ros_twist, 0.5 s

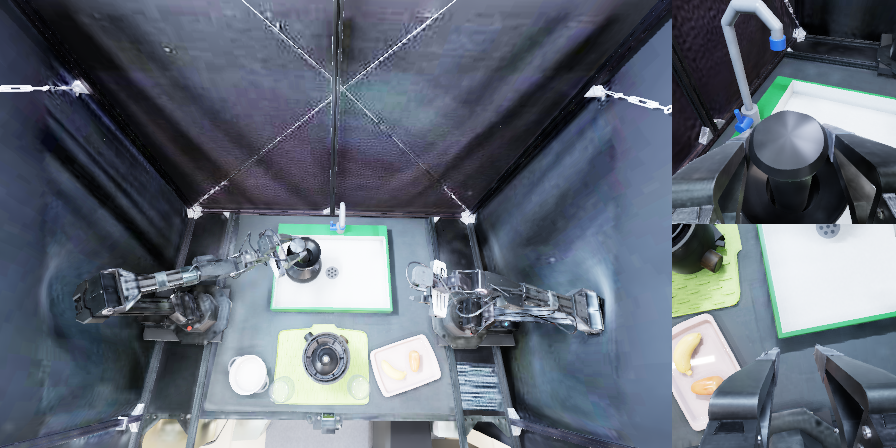R 36 -241 265, 8 53 -84, 99 -16 -1, 26. L 189 108 235, 43 -87 -23, -90 -44 -3, 50. Camera -172 7 1141, 44 -2 -90, 1 -100 3

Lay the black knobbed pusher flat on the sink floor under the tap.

right_twist: {linear: {x: 0.000, y: 0.000, z: 0.000}, angular: {x: 0.00, y: 0.00, z: 0.00}}
right_gripper: {position: 0.026}
left_twist: {linear: {x: -0.046, y: -0.093, z: 0.135}, angular: {x: 0.36, y: -0.10, z: -0.14}}
left_gripper: {position: 0.008}
